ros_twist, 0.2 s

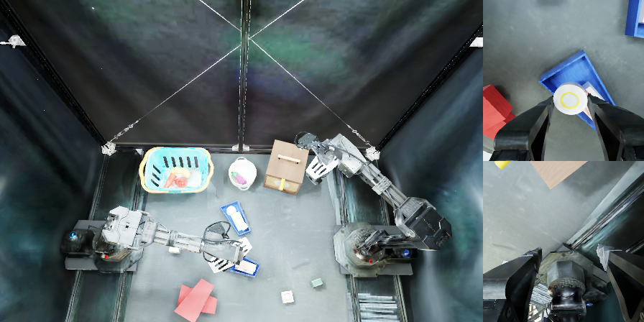R 208 -282 253, -2 -3 -100, 67 -75 1, 61. L -55 33 80, 11 8 -99, 57 -82 0, 37. Camera -222 7 1252, 43 -1 -90, 1 -100 2

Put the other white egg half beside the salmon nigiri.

right_twist: {linear: {x: 0.000, y: 0.000, z: 0.000}, angular: {x: 0.00, y: 0.00, z: 0.00}}
right_gripper: {position: 0.062}
left_twist: {linear: {x: 0.000, y: 0.000, z: 0.000}, angular: {x: 0.00, y: 0.00, z: 0.00}}
left_gripper: {position: 0.030}
